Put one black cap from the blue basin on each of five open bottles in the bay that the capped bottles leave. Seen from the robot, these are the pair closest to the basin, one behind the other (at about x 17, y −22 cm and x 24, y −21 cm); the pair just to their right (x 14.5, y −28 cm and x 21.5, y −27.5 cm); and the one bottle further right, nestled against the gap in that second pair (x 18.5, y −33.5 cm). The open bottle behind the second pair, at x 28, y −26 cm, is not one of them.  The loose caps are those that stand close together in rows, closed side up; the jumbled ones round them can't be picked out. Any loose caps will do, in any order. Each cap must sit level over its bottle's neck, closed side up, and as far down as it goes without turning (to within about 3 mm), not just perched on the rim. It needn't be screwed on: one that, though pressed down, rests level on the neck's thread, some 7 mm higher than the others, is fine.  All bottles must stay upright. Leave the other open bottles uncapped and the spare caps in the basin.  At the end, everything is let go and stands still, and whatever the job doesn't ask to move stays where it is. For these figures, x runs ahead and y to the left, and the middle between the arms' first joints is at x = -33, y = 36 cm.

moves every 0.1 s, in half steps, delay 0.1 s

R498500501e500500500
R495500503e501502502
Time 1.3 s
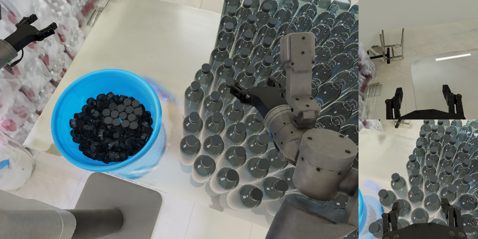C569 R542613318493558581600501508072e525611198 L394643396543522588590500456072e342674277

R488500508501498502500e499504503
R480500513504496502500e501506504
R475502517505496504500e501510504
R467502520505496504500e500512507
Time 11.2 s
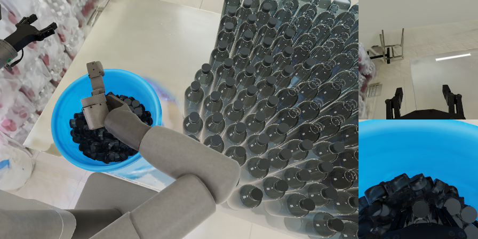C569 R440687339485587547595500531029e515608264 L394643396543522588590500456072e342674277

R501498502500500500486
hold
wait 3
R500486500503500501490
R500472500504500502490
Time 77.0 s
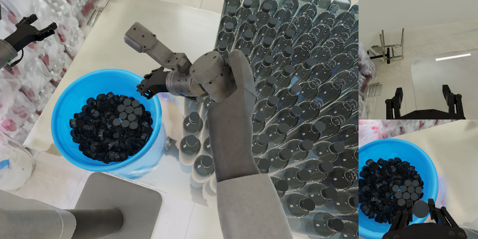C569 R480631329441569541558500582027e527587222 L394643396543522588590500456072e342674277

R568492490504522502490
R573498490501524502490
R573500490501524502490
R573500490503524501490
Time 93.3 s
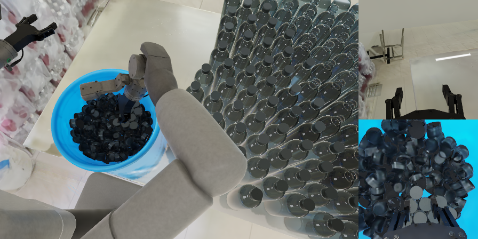C569 R449677324452587488475499597036e510585267 L394643396543522588590500456072e342674277

R491510494
R491510494498498501500
R491508494
R492508496
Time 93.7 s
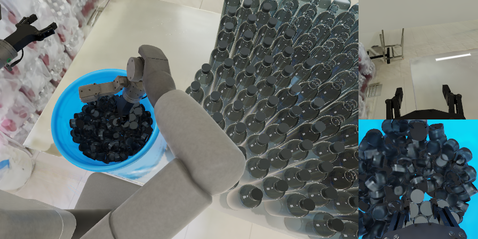C569 R447679323452587487474500597036e510585267 L394643396543522588590500456072e342674277

R492508496
R491510494
R490510492
R490510492
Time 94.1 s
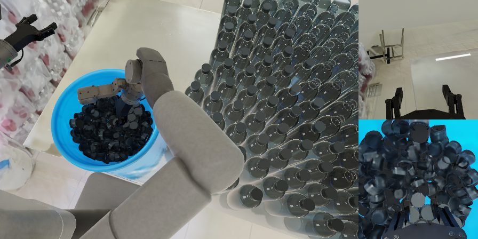C569 R446681322451586487474500597036e510586268 L394643396543522588590500456072e342674277

R491510494
R495508496
R498510497
R499512498
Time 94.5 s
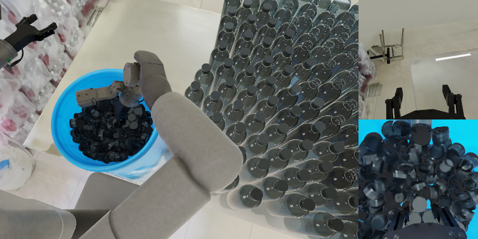C569 R445683321451586487474500597036e510587269 L394643396543522588590500456072e342674277

R499512498
R500512500e504516499
R501512502e504518499
R500508500
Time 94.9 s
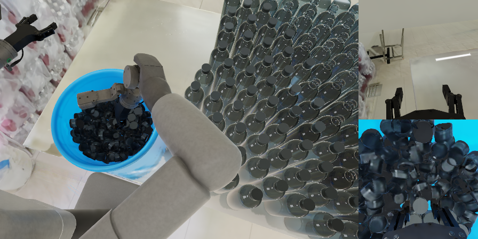C569 R444685321452587487474500596036e510588269 L394643396543522588590500456072e342674277

R501504502
R501504502
hold
hold
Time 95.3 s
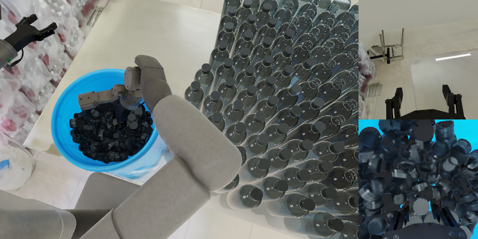C569 R444686321452587487474500597036e510590269 L394643396543522588590500456072e342674277

R501500502500500500478
R499498503500500500478
R499498503500500500485
R500498500500498500488
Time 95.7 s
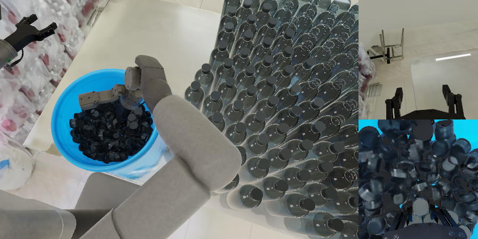C569 R444687321452587487474500597027e510590269 L394643396543522588590500456072e342674277

R500500500500500500488
R500500500500500500488
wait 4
R500486500499504503490
R500472500501510504490
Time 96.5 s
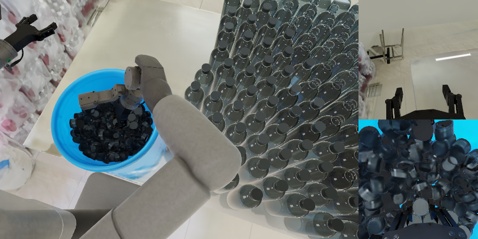C569 R444686321451586487474500597027e511589268 L394643396543522588590500456072e342674277

R501452502501516504490
R501440504500518507490
R509416506499526510490
R518398505499534513490
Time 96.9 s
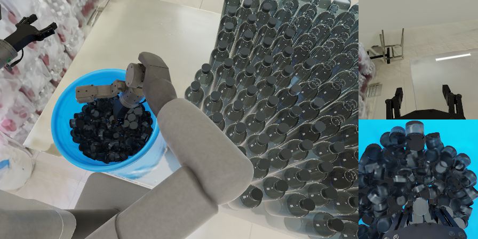C569 R444674321445583493489501599027e515586261 L394643396543522588590500456072e342674277

R532390508502538513490
R543392510505536514490
R553398510505536514490
R559402509505538514490
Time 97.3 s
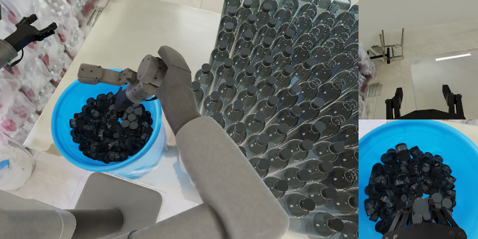C569 R451656322438578507512501599027e522583247 L394643396543522588590500456072e342674277

R565412504505538511490
R569420502505538511490
R568436500504534509490
R567450499504532507490
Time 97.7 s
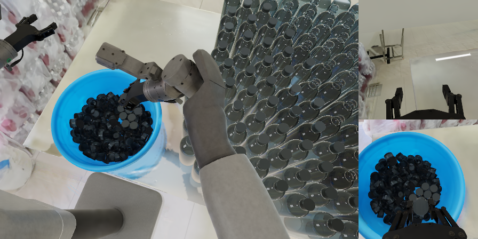C569 R465638323436572528540501591027e527585228 L394643396543522588590500456072e342674277

R567462496506530506490
R569466495505530504490
R570476494502528503490
R570480494505528504490
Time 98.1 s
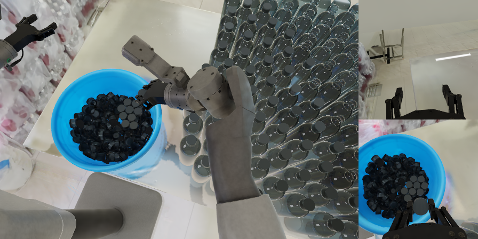C569 R477633322441570540557501583027e528589216 L394643396543522588590500456072e342674277

R573490490504528502490
R574494489504526502490
R571496488502526503490
R573498487501526502490
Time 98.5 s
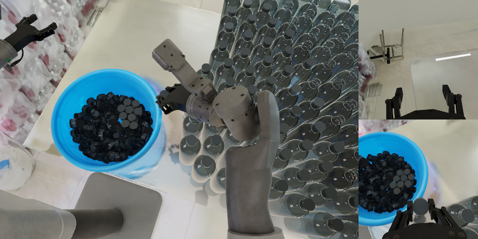C569 R492631320448568552571500570027e527596206 L394643396543522588590500456072e342674277

R574498489503526501490
R574498489504526502490
R575498490503526501490
R577500489501526502490
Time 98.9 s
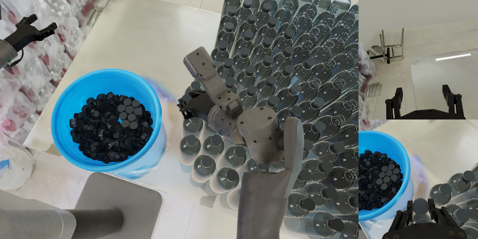C569 R508632317459567562584500555027e526603199 L394643396543522588590500456072e342674277

R574498489501526502490
R576500487503526501490
R576500487503526501490
R576500487503526501490
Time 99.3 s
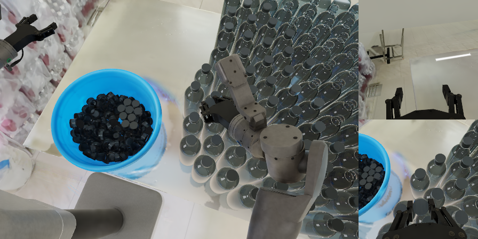C569 R523632315470567569592500539027e524608195 L394643396543522588590500456072e342674277

R576500487503526501490
R576500487503526501490
R575502486503526501490
R575500486503526501490
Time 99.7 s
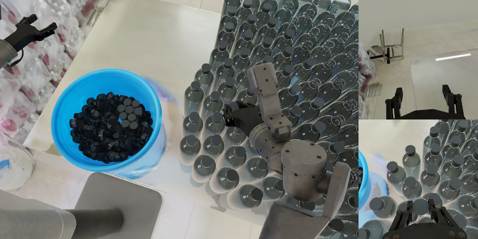C569 R536633312481566573597500524027e522611192 L394643396543522588590500456072e342674277

R576502485501526502490
R575500486501526502490
R575500486503526501490
R576500485503526501490
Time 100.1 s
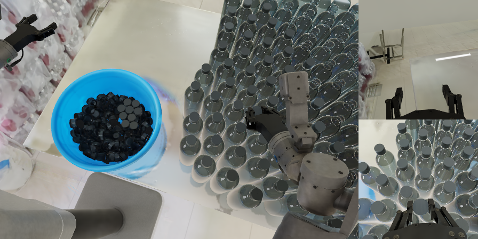C569 R552633310496565576600500504027e521612190 L394643396543522588590500456072e342674277

R576502485503526501490e499494496
R575504486503524501490e501490497
R574508484500524500490
R574506484500526500490
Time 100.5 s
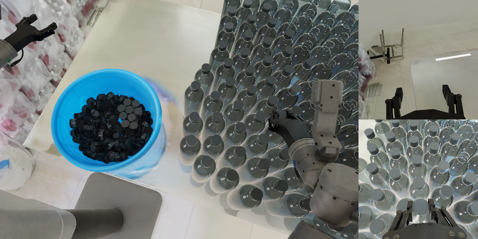C569 R568633307510563577599500487027e521612190 L394643396543522588590500456072e342674277

R573504487500526500490
R573504487500524500490
R572504485500524500490
R574504484502526499490
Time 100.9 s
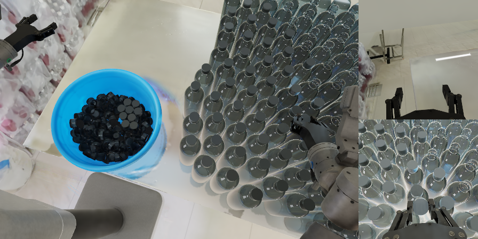C569 R583634304524563574595500469027e522611191 L394643396543522588590500456072e342674277

R568504486502524499490
R557504488500518500490
R545502491500514500490e506482508
R527500497500510500490
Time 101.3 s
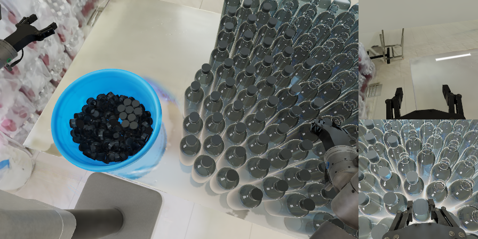C569 R593634302533562571591501458027e523610193 L394643396543522588590500456072e342674277

R523504494499508498490
R524504493500508500490
R524506493500508500490
R518504495500506500490
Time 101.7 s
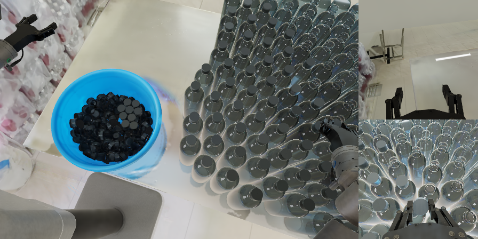C569 R599634301538561569588501452027e524608194 L394643396543522588590500456072e342674277

R515502497500506500490
R515502497
R515502497499504498490
R514502495500506500490
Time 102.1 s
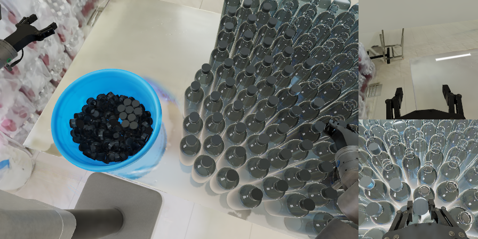C569 R601635300540561568586501449027e524607195 L394643396543522588590500456072e342674277

R512502497
R506502498
hold
hold
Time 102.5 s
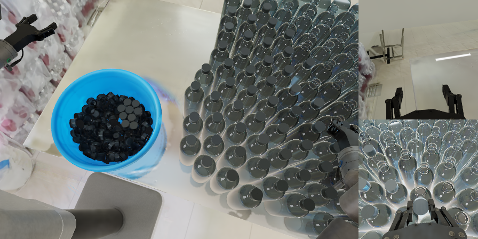C569 R603635300541561567585501447027e524607195 L394643396543522588590500456072e342674277

hold
R504504502
R507506507499502498490
R506504506
R506508506
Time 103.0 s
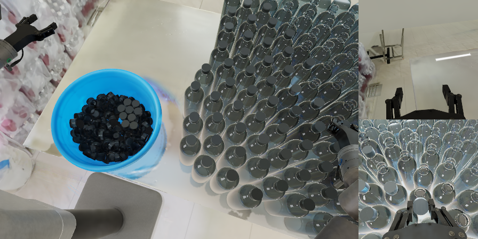C569 R604635301542561567585500447027e525606196 L394643396543522588590500456072e342674277

R509508506
R505508504
R505508504
R507510507
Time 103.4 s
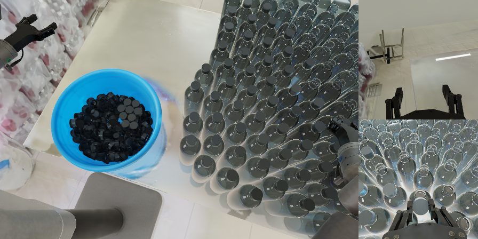C569 R605636302542561567585500447027e525605197 L394643396543522588590500456072e342674277

R506508506
R505508504
R506508506498498501490
R505508504
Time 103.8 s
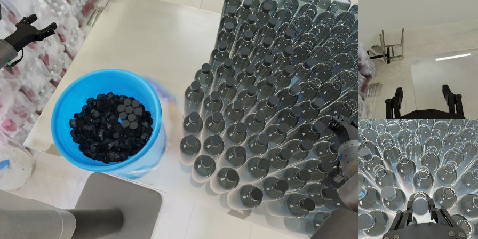C569 R606637304542561567585500447027e526603199 L394643396543522588590500456072e342674277

R507510503
R506512506
R504514507
R502510503
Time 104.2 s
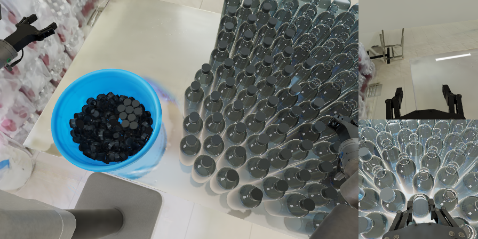C569 R607638305542561567585500447027e526602200 L394643396543522588590500456072e342674277

R504510502
R506510506
R507510507
R506508506
